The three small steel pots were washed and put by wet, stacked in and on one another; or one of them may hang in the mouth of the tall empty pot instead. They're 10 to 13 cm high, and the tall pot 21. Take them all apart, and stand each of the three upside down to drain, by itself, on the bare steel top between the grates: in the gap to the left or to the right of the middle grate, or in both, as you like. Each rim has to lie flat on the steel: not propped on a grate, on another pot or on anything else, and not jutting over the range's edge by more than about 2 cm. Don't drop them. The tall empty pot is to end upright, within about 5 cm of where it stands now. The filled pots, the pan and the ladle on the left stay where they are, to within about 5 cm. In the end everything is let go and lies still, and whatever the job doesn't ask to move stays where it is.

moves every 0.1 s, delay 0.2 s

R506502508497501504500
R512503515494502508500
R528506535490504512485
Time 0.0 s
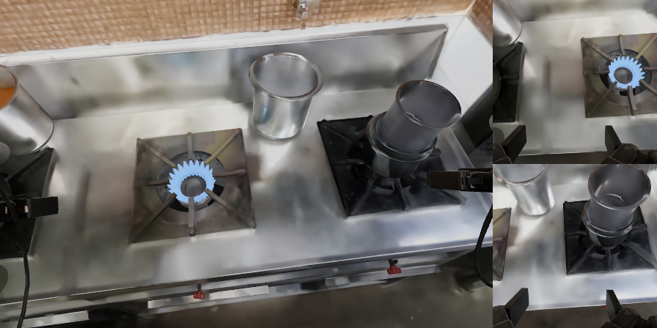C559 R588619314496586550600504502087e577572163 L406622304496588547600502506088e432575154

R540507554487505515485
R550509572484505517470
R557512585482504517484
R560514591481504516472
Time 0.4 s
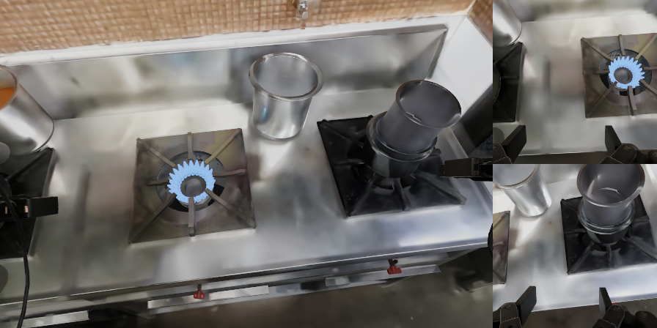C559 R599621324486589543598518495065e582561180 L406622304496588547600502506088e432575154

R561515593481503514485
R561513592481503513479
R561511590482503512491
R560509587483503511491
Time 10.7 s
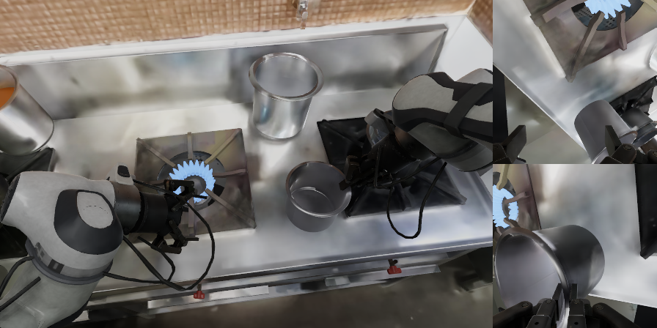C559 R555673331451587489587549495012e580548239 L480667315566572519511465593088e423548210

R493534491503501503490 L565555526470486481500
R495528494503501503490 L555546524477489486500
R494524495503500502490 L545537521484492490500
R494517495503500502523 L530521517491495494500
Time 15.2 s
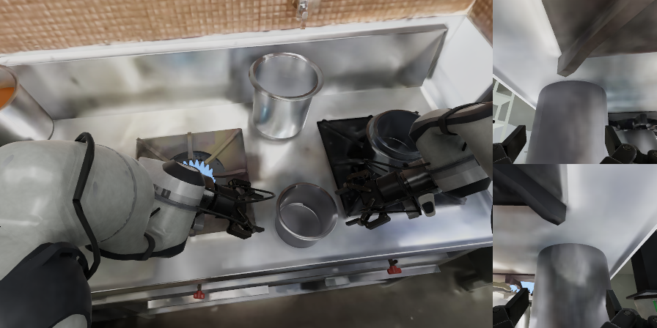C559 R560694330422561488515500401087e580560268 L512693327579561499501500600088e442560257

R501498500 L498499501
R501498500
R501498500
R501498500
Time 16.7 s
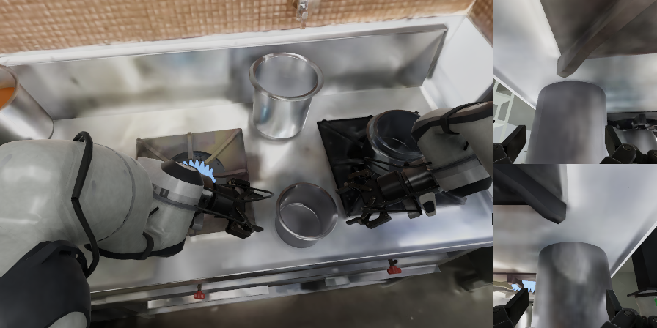C559 R558694331421560488514499401087e579561269 L513695326580561498502501600088e444562259

R474536495 L536531505
R480526495 L529521506503498501500
R487514496503499499500 L520508507504498501500
R491505498503499499500 L514499507504498500500
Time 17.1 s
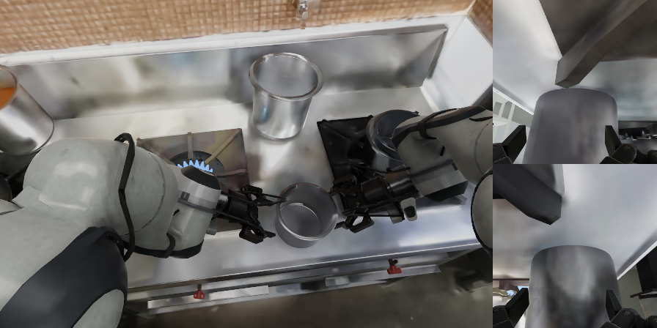C559 R550701330421559487514497401087e578563272 L522703326580560495503504600088e447566263

R492499498503499500500 L511493507504498500500
R490496498503499500500 L511490505503497499500
R487492498503499501500 L512488504502497499500
R485489498503499501500 L514486502502498498500
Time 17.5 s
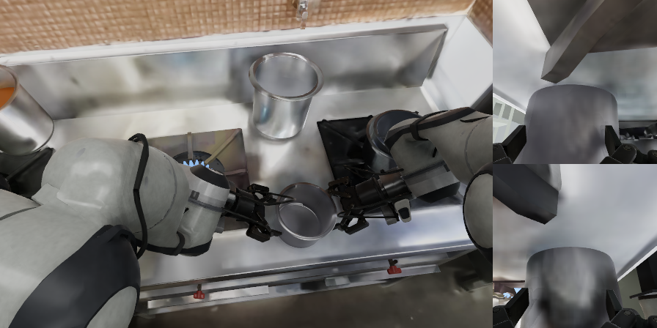C559 R549701330421559486515497401087e577563272 L524702327580560496504502600088e449567264

R482484498502499502500 L516480502502498498500
R480480498502498502500 L519474502501498497500
R477474497504498503500 L518467501504498497500
R475470496506498503500 L518461500507499497500
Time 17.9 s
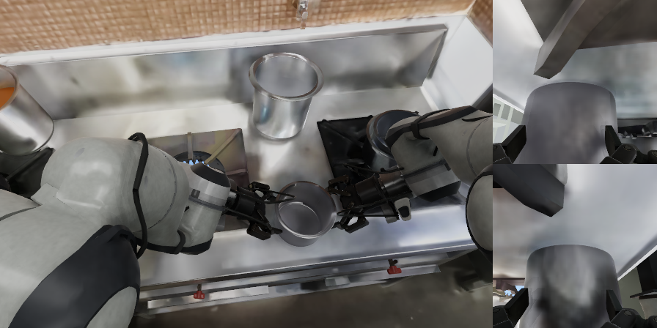C559 R549700331421559487515499401087e577562271 L524701328580560496504501600088e448566264

R475475493505498503500 L518465497506499497500
R476481490504498502500 L518470493504499497500
R477488488502498502500 L518478490503500497500
R478494487 L518482489502500497500
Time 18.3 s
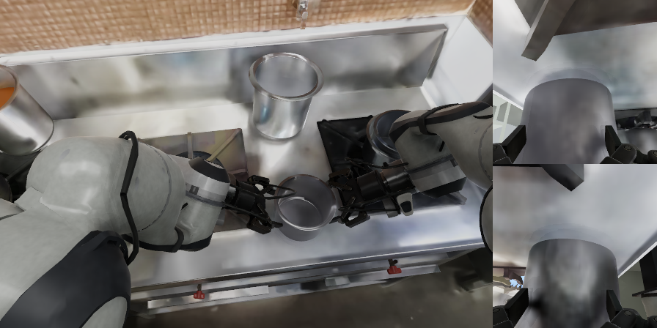C559 R548694333420559490515503401088e578560268 L524695331580560500503497600088e447564262

R478496488 L519484489502500497500
R478497488 L519485490502500497500
R478497489 L519484491502500497500
R478496489 L519484491502500497500
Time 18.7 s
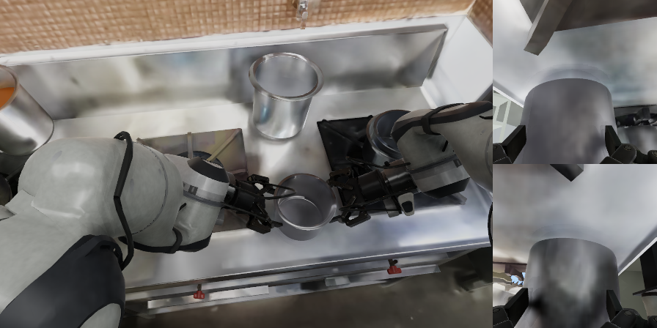C559 R548693332420559491515504401088e578558265 L524695331580560500503497600088e447563260

R470488490509498503500 L512475492510500496500
R460479490517498504500 L505467492518500496500
R446472490524497506500 L496460492526501494500
R436467487527496508500 L490455489529501492500
R429465484528495510500 L486453486529502490500
R425467483528494511500 L485454484529504488500
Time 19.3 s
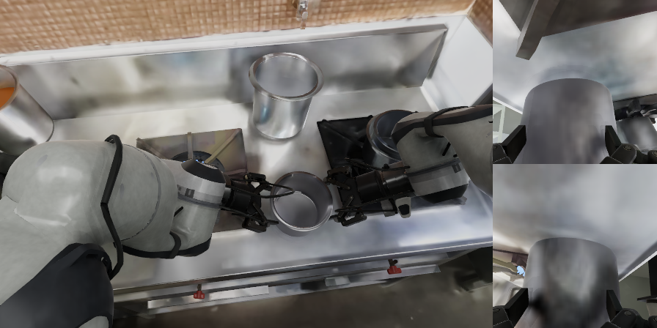C559 R541688334417556502514525404088e577556260 L517691333580558512503475597088e443560256

R424469483527493512500 L485455482529506487500
R424471484527492512500 L487457482528507485500
R423473485527491512500 L487459481528508485500
R422474485527490513500 L486461480528509485500
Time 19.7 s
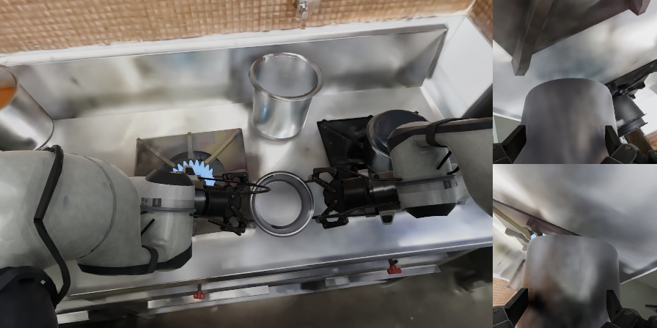C559 R527681332412546513514551415088e576553255 L504684333584548524505450586088e437555251

R421474485527488514500 L485463480528511485500
R421474485526487514500 L485464479528512485500
R421477486526486514500 L485466478527514486500
R421480488525486514500 L484468478527515487500
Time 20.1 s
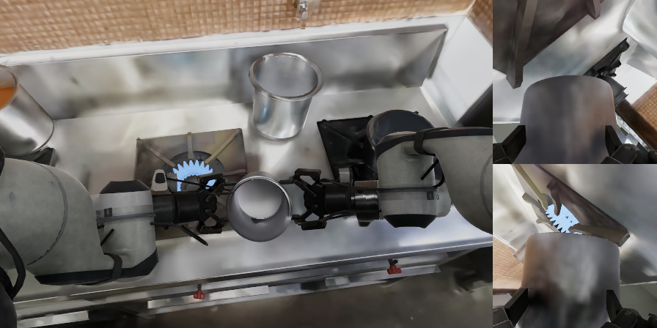C559 R512675330407533516514572432088e574553255 L490678332590533529504428570088e430554250

R420485489525485513500 L485473478527517488500
R419488492525484512500 L485478479527518489500
R419491494525484511500 L484483481526519490500
R418492495525484511500 L484486485526519490500
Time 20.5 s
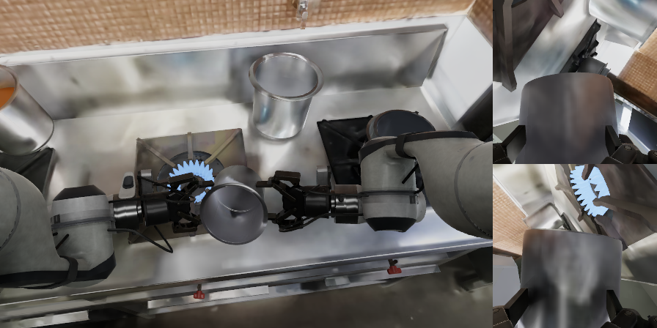C559 R497670327402519511512587453088e570555258 L476672329595519524505413549088e424555252

R417493495525483510500 L484489487526520492500
R416493494525483509500 L484492489526520493500
R430495494519486507500 L498495491520516494500
R430494493519486507500 L497496492520516495500
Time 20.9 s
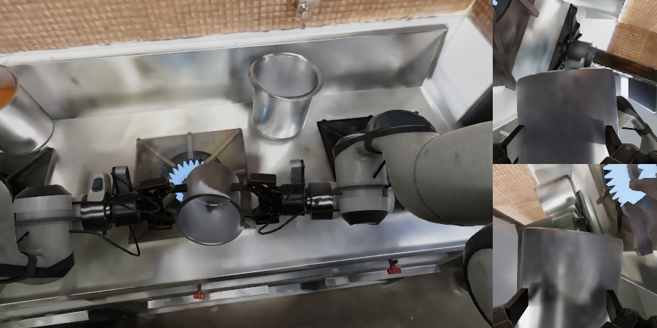C559 R484669327401512502511596473088e566558264 L463669326598511515506405530088e419558257

R428493491521485507500 L495495492522517495500
R435493489517488506500 L504495491518515496500
R431493488518486506500 L498496492519516496500
R430493487520485505500 L493496491521517497500
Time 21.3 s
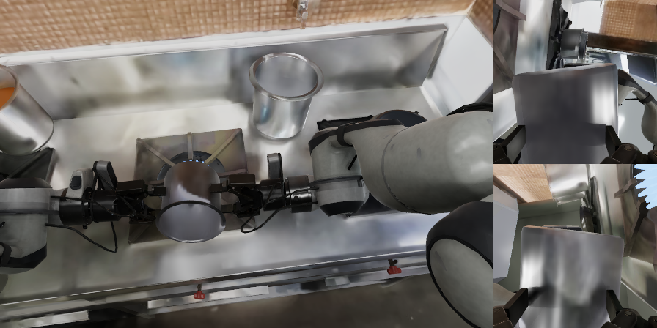C559 R472668327401509494510599492088e561563269 L451668325599509505508401511088e414562263

R437493487517487504500 L499497492519515496500
R433494486519485503500 L494498493520515497500
R430495484521484503500 L490499494522515497500
R437496484518485503500 L498500496519513497500
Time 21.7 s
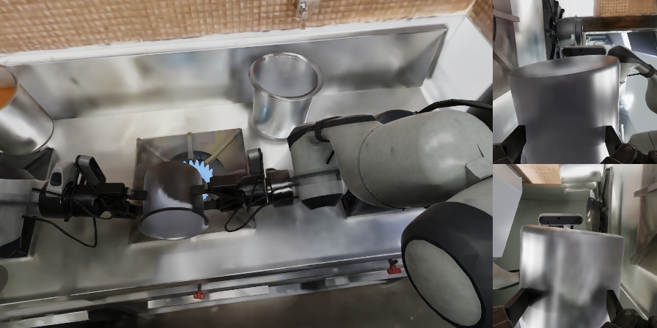C559 R462667327401509487508599509088e557565271 L441667323599511495510401494088e410565265

R432497483519485502500 L493501498520513498500
R429499482521485501500 L489501500522514499500
R436499481518487501500 L497501501520512499500
R431500480520486501500 L493501503521512499500
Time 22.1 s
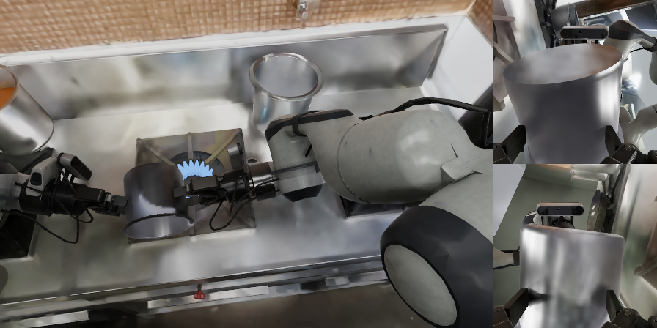C559 R451666327403512480506596526088e553568272 L430667320598515486512403477088e407567267

R429501479522485500500 L490501504523512499500
R437502479518487500500 L498501505520510498500
R433503479520487500500 L493500506522510499500
R429505477522487500500 L490501507524510500500
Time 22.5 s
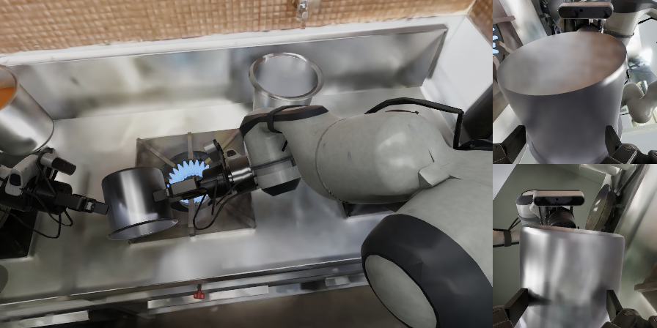C559 R440666326405517475505590543088e549570272 L420668318595523480514409461088e404568267

R437506477519488500500 L498500508520509499500
R433508477521488500500 L494500509522508500500
R430511476523488499500 L491501510525508501500
R439512477519490500500 L500500511521507499500
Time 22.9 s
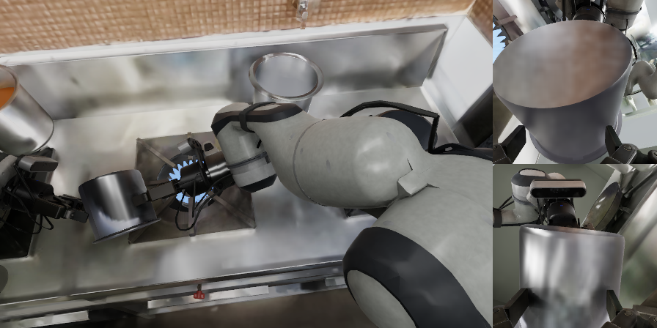C559 R431666326406522473503582556088e545571271 L410669317592531477515416448088e402568266

R434513476520490500500 L496500511523506500500
R432515475523490499500 L493499511526506501500
R440514476519490499500 L502497512522506500500
R436516475521490499500 L498497510524505500500
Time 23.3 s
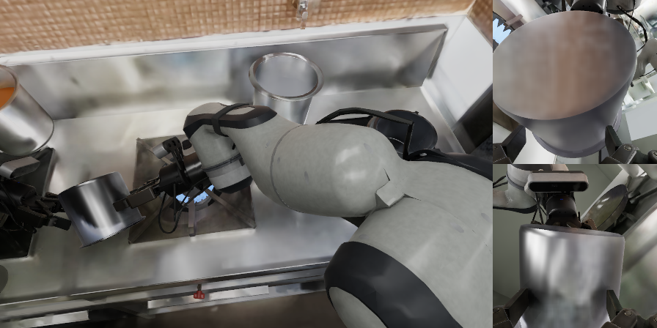C559 R420667325408529473502570572088e540573270 L399673316589541479517428433088e400568265

R433518475523491500500 L496497511527504501500
R429523475527491501500 L492500511531504502500
R425526473529491501500 L489501509533504502500
R438523474521492501500 L503495508526503500500
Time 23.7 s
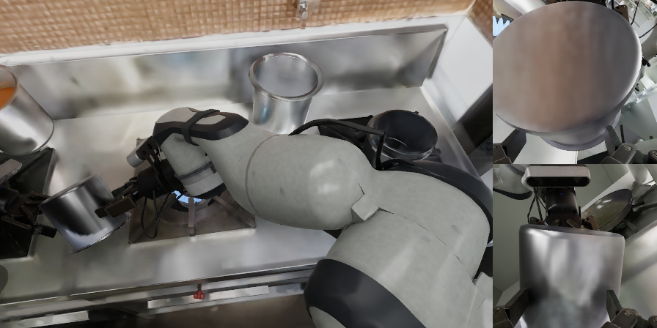C559 R407670324410537478499550587088e533577269 L386678315584552485519446418088e398568263

R440525474521493502500 L505496507526502499500
R442527476522494502500 L508496508527502499500
R449524478518495503500 L516493509524503498500
R451527479518496503500 L518494510525502497500
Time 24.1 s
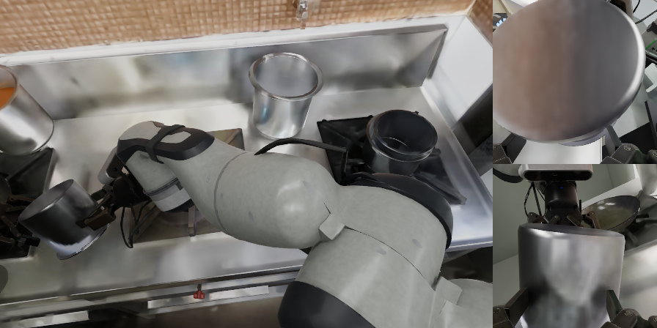C559 R397673321411542481496533594088e528581267 L376683313580559494521462410088e396567261

R455528482518496503500 L522493511525501495500
R458528484518497504500 L524493512525501494500
R461526484514497503500 L528490511522501493500
R465526485512498503500 L532489511519502493500
